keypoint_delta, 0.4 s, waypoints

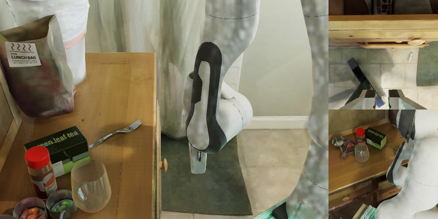R 86 818 826, -3 100 0, -1 0 100, 14. Camera 757, 0 61 79, 100 0 0

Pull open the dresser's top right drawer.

R483562572440490458439490538
